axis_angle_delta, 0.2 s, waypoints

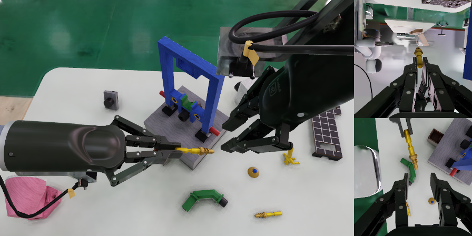R 384 -76 328, -2 40 -92, 99 -14 -8, 34. L 371 16 296, 10 -94 -33, 99 13 -7, 9. Camera 238 -3 651, 49 4 -87, 2 -100 -3

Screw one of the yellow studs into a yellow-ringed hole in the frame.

right position: 1.7 -3.9 -2.0; rotation: 0.04 0.22 -0.98 17.4; gripper: 3.5
left position: 2.7 2.0 -3.2; rotation: -0.33 0.53 0.78 17.7; gripper: 0.0
